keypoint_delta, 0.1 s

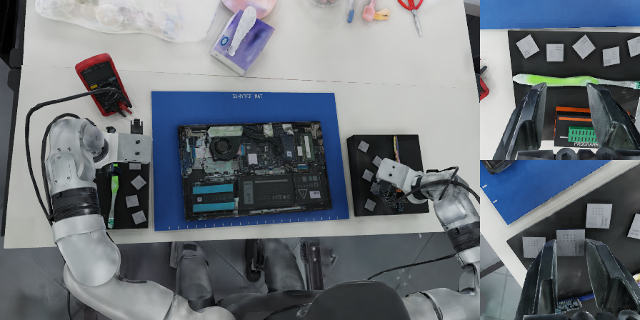R 482 783 112, -24 97 10, 43 1 90, 22. L -93 733 142, 25 97 -1, 3 -2 -100, 34. Camera 858, 19 96 20, 98 -19 0

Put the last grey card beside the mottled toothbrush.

R516502498512501523494500483 L500500500500500495500501504
